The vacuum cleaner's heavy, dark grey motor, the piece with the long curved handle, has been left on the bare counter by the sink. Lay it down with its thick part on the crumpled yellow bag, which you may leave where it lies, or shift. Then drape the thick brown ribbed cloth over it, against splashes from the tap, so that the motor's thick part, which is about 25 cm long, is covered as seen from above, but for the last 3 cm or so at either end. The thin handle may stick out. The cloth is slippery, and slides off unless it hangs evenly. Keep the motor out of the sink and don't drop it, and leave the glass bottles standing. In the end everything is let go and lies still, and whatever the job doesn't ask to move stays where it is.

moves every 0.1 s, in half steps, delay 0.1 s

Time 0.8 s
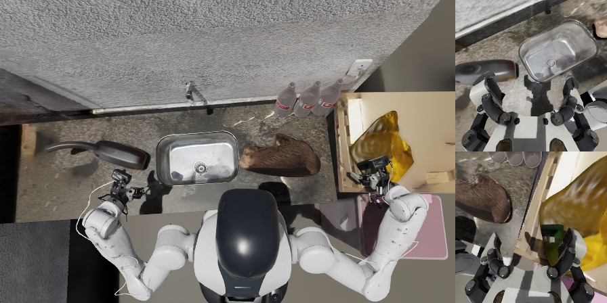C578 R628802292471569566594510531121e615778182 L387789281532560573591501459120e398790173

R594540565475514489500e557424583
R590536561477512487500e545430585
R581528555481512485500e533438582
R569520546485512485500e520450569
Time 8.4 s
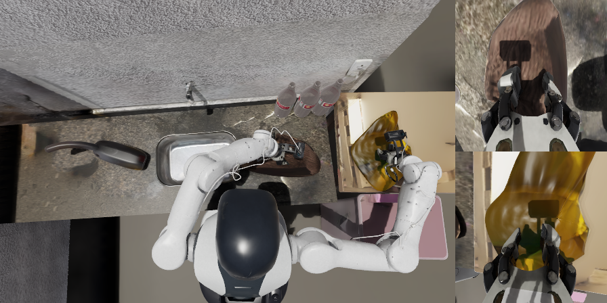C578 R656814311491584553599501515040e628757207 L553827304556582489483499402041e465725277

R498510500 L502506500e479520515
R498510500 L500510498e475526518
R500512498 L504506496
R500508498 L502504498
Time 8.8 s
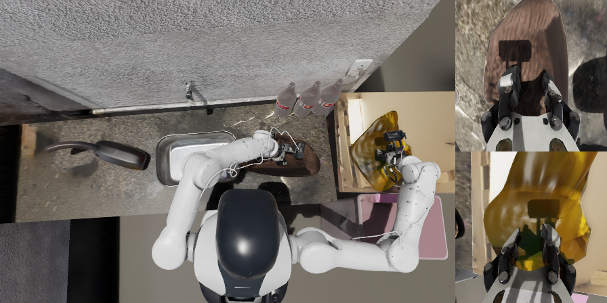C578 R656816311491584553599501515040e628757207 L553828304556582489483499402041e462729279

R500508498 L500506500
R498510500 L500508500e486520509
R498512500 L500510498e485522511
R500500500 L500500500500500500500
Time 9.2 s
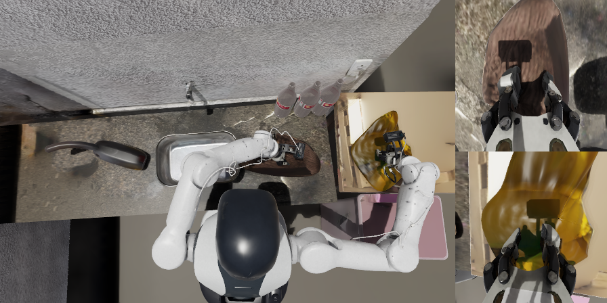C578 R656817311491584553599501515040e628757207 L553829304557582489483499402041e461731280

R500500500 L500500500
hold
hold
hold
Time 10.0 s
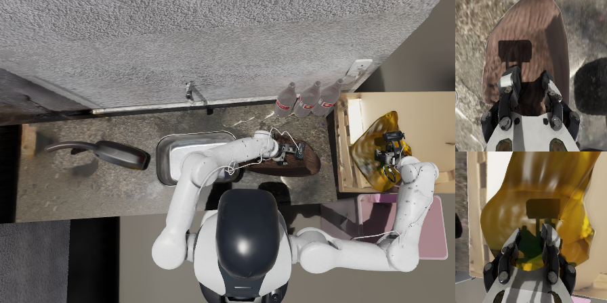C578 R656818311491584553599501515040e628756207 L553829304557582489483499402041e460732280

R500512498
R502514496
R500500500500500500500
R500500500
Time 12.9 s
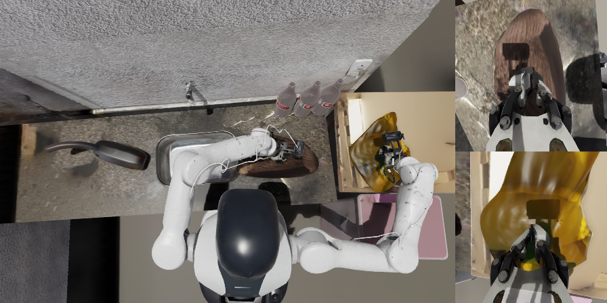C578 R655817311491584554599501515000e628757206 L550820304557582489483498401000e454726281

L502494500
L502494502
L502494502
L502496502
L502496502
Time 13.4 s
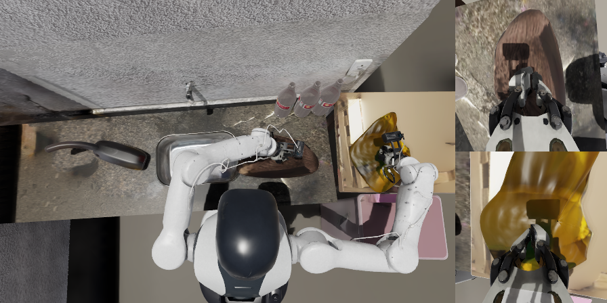C578 R655817311491584554599501515000e628757206 L550820304557582489483498401000e454726281

hold
hold
hold
hold
hold
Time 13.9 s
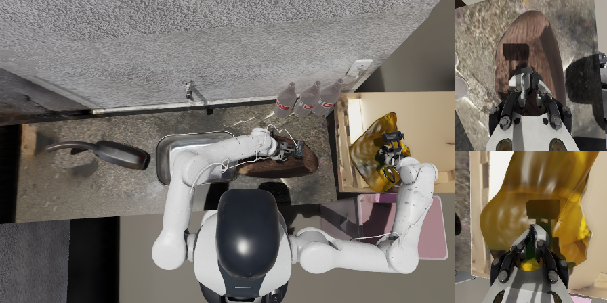C578 R655817311491584554599501515000e628757206 L550819304557582489483499401000e454726281

hold
hold
hold
hold
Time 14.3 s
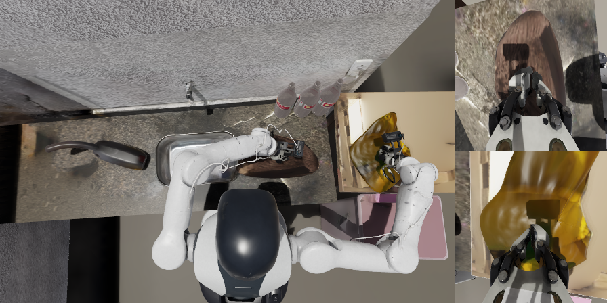C578 R655817311491584554599501515000e628757206 L550819304557582489483499401000e454726281

hold
hold
hold
hold
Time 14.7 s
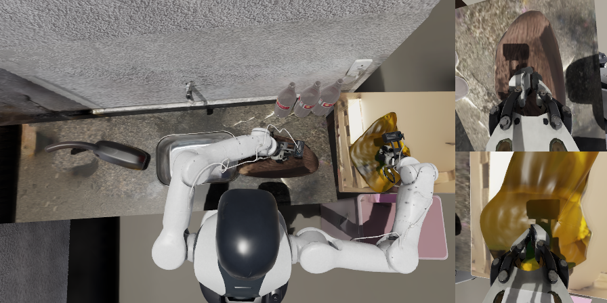C578 R655817311491584554599501515000e628757206 L550819304557582489483499401000e454726281

hold
R498494498 L502504500498486504540
R496488494 L504508502498470508540
R496484494 L504512496500468508531
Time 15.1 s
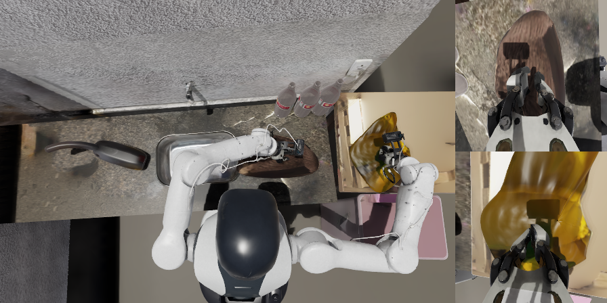C578 R655816310491584554599501515000e628757206 L551819305556582493491498400019e454725281

R496486494 L504512494500470508512
R496490496 L500508494498482506500
R496492496 L502506494498484504500e494512504
R498490496 L502508500500478506500e494514506
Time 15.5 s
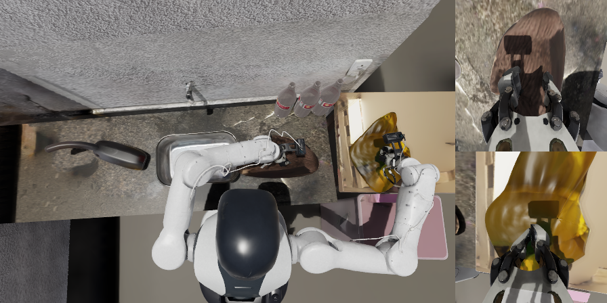C578 R654814309491584554599501515000e628758204 L551821305553585504510498401040e456724280

R498490496 L504510494498480504500
R498492498 L504508494498482504500
R496492498 L502510496498482504500
R496492496 L502508494498482504500
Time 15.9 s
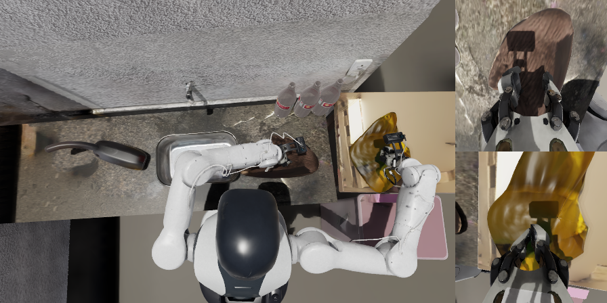C578 R654812309491584554599501515000e628759203 L552822306549586511525498403040e456725280

R496492496 L502508494498484504500
R498492498 L502508496500486504500
R498492498 L502508496500484504500e502518504
R496492496 L502508496498482504500e502520504
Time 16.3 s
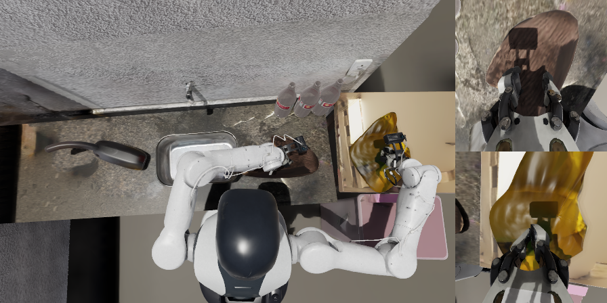C578 R653811308492584554599500515000e628759203 L552823306545588517537499407040e458726280

R496492496 L504508492496484502500
R496492498 L502508498498484504500
R496492498 L502508500500484504500
R496492498 L502508498500482504500
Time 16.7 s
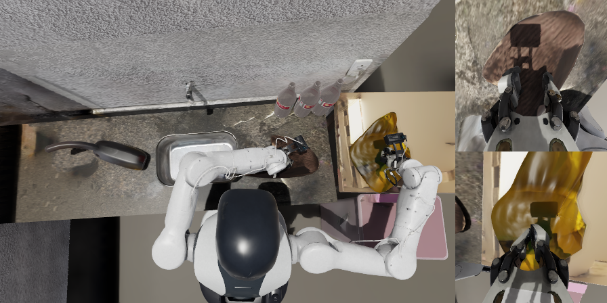C578 R653809307492584554599500515000e627760202 L552824306540589521548499412040e459728280

R496492498 L502508498498484504500
R498496498 L502504498498492502500
hold
hold
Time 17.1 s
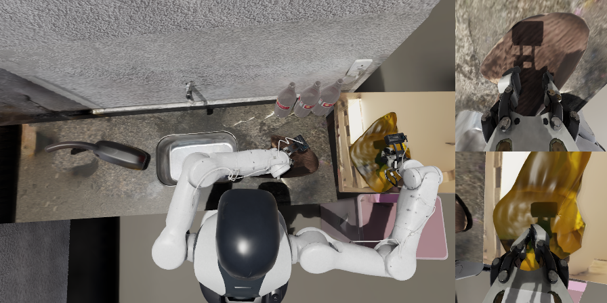C578 R653808307492584554599500515000e627760202 L553825306537590524555500417040e461729280

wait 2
R503494510500500500540
R507490520500502500540
R510486527500502500540
R510488527500504500540
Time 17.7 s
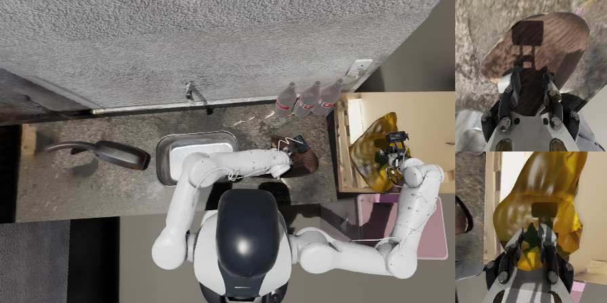C578 R654807309492584554599501514034e628759204 L553825306537590524555500417040e461729280

R510488527500504500540
R510488525500502500540
R512488525500502500540
R509490523498502500537
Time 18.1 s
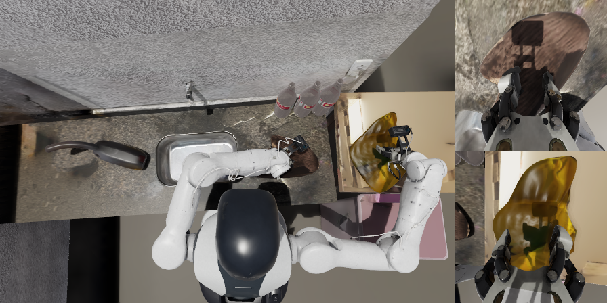C578 R656804314493584554599501512089e628756209 L553825306537590524555500417040e461729280

R509496523500508498523
R510502525500512498509
R510506525498514500500
R510502527500514500500
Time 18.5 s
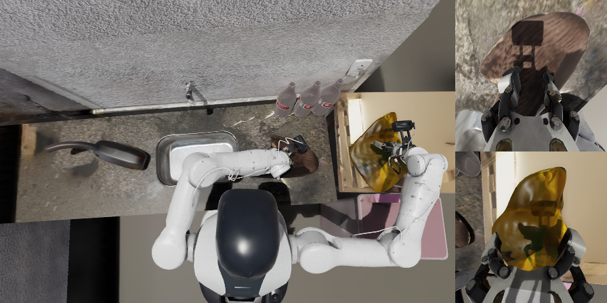C578 R658803319497583555600501505119e629753213 L553825306537590524555500417040e461729280

R510502527500512498500
R507504522500510498500
R507504524500510500500
R510504525500512500500
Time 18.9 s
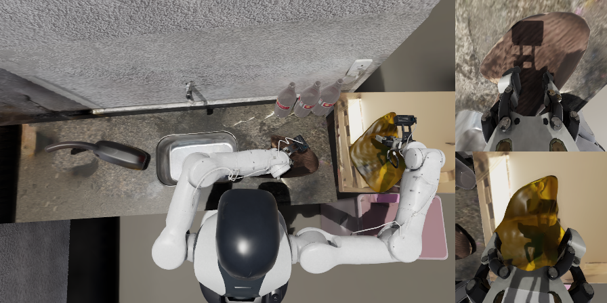C578 R660803324502583556600500496119e629751217 L553825306537590524555500417040e461729280

R510504527498514498500
R510504527498514498500
R510504527500514500500
R507504520500510500500
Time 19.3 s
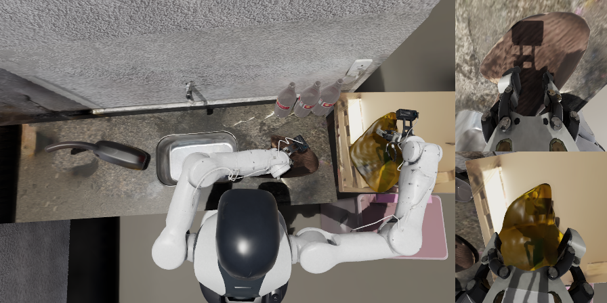C578 R662802330508583556599500486119e628748222 L553825306537590524555500417040e461729280

R509506519500510498500
R510504525500512498500
R510504525498512500500
R509504523500512500500
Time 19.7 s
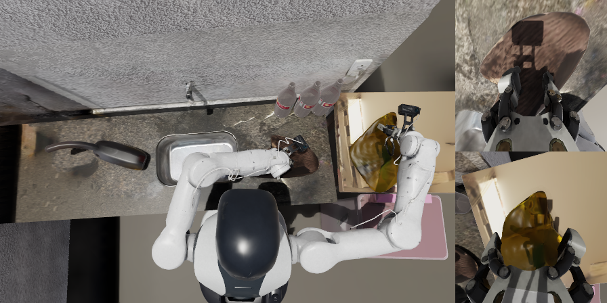C578 R664803335512582555598500478119e627746227 L553825306537590524555500417040e461729280

R509504521500512498500
R507506520498510498500
R505504516500506500500
R505504514500506500500
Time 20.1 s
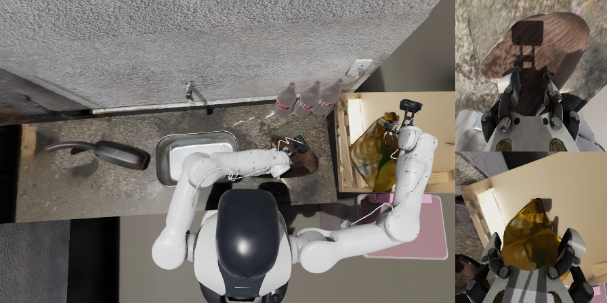C578 R665803339517582554596500471119e626745232 L553825306537590524555500417040e461729280

R507504512500508498500
R505502514500506498500
R503504512498506500500
R505504512498506500500
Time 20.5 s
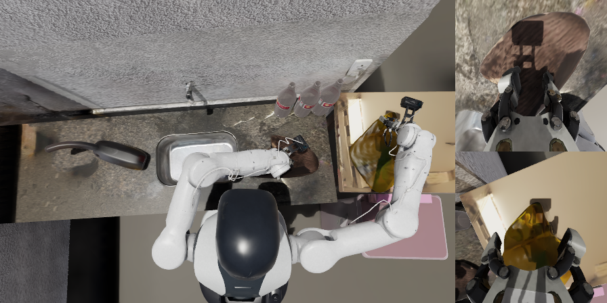C578 R666803341519582554594500466119e625744235 L553825306537590524555500417040e461729280

R503504512500504498500
R504502508500504498500
R502502508500504500500
R503502510500504500500
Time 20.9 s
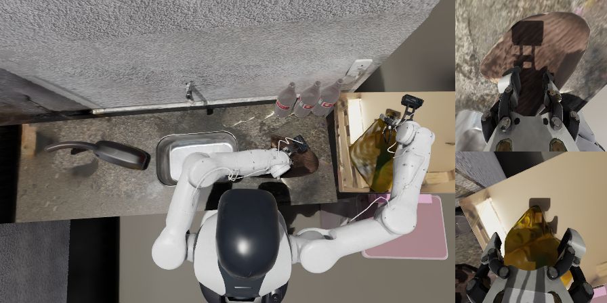C578 R667803343521582553593500463119e624744238 L553825306537590524555500417040e461729280

R503502510500504500500
R503502510500504500500
R503502510500506500500
R503502510
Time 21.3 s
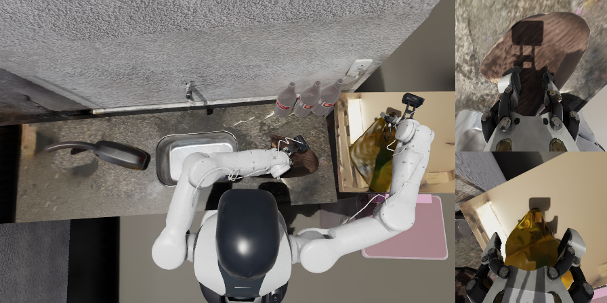C578 R668803345523582553592500460119e623744240 L553825306537590524555500417040e461729280

R503500510500504498500
R503500510
R500502508500504500500
R500502506
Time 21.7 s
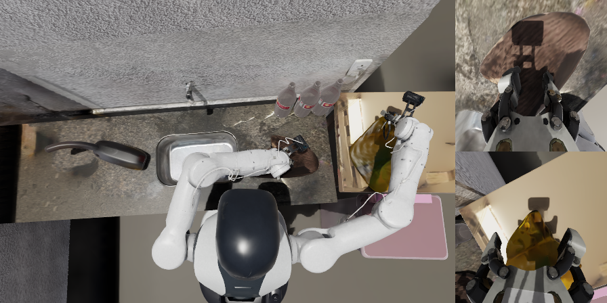C578 R668803346525582552590500457119e622743242 L553825306537590524555500417040e461729280

hold
hold
hold
hold
R488502501494510494461
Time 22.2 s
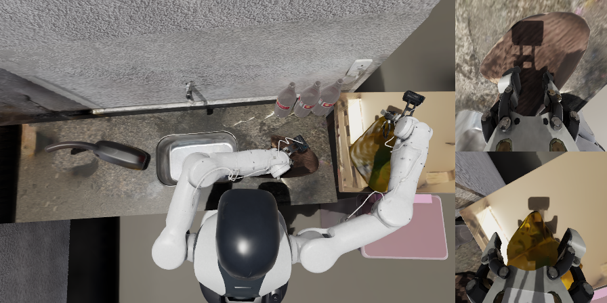C578 R668803347525582552590500456119e622743243 L553825306537590524555500417040e461729280

R478500497489520489461
R472498502489514491472
R474498502489512491491
R478500499489518489500
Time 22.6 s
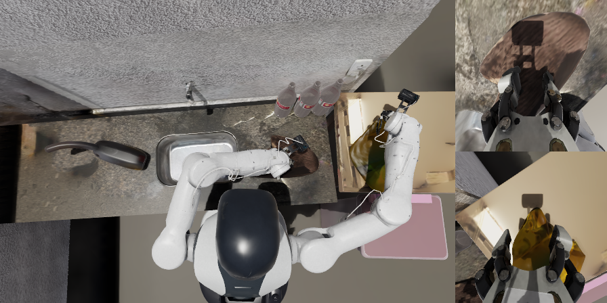C578 R665803346536583543584492446081e620742245 L553825306537590524555500417040e461729280

R474500502489514491500
R478500501491514490500
R482500499491516490500
R480502499489512491500
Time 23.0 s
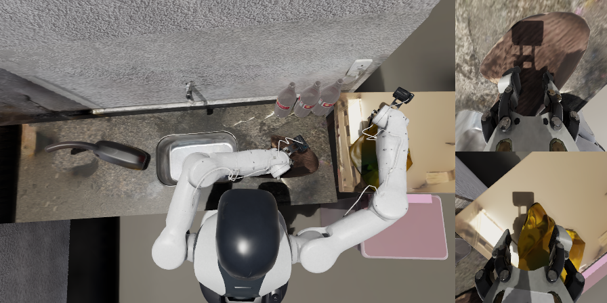C578 R661803346546583532575483436081e618740250 L553825306537590524555500417040e461729280

R484502499492510492500
R488502499494512492500
R490500499494510492500
R488502499492508494500
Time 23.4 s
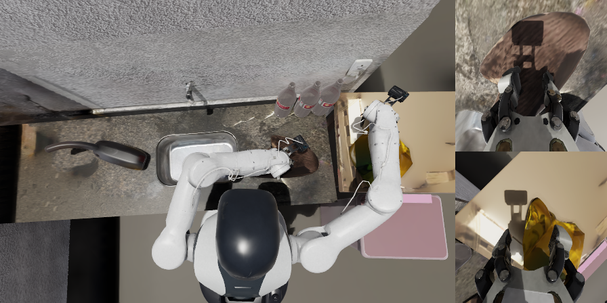C578 R658803346552582524569476431081e614739254 L553825306537590524555500417040e461729280

R492502498494510494500
R492500498496508494500
R492500498496506494500
R496502498496506496500
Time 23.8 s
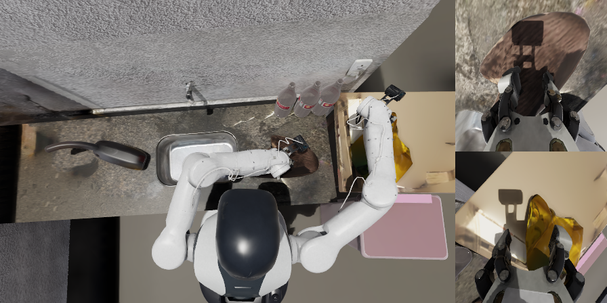C578 R656803346556581518563471428081e611739258 L553825306537590524555500417040e461729280

R496502498496506496500
R496502496496506496500
R492500498494506494500
R492500498494508494500
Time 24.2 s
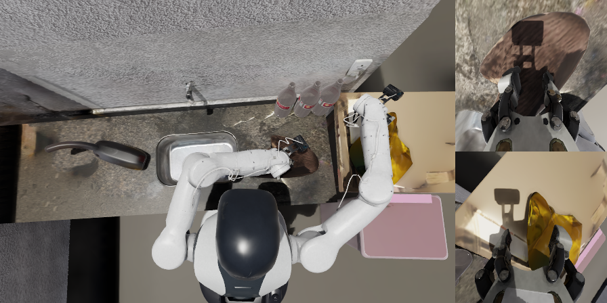C578 R654803346559580513560468426081e608739261 L553825306537590524555500417040e461729280

R492500498496508494500
R494500498496508494500
R494500498496506496500
R494500498496506496500
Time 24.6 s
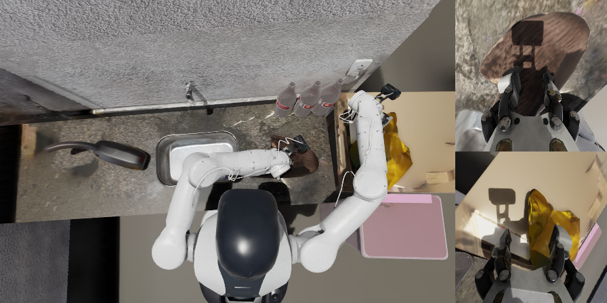C578 R652803346562578507554464424081e605739265 L553825306537590524555500417040e461729280

R500500498496504496500
R502502498
R502502498
hold
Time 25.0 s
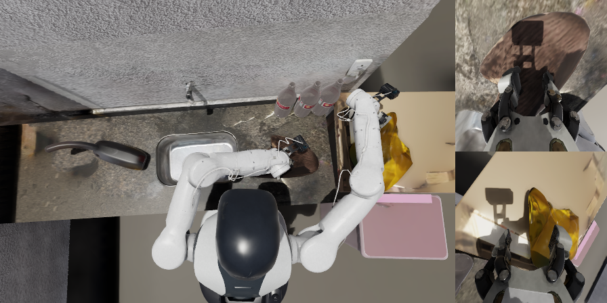C578 R652803346563578504552462424081e603739267 L553825306537590524555500417040e461729280

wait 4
R502502498
R502506498 L500502500
R504508496
R502510496
R502508498 L500502500
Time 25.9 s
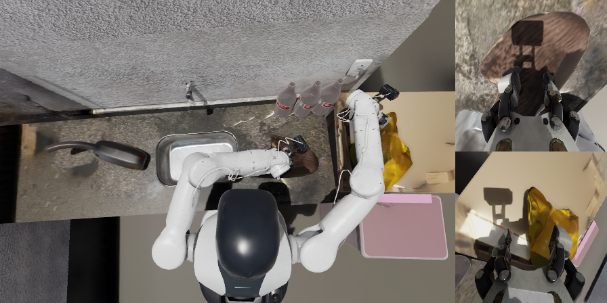C578 R652804345564577504552461424081e603740266 L553825305537590524555500417040e461730280

R500506500
R502506498 L500502500
R502508498 L500502500
R502508498 L500504500
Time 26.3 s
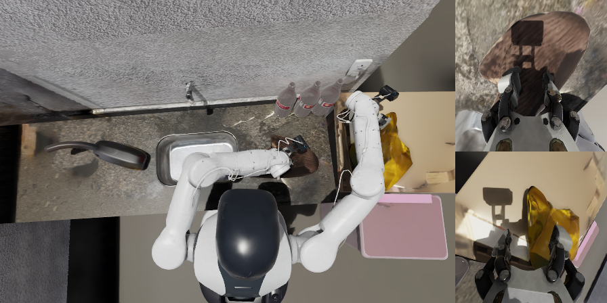C578 R653806344564577504552461424081e604740266 L553825305537590524555500417040e461730280

R500508498 Le496512504
R502508498 Le496512504
R500508498
R500508498 L500500500
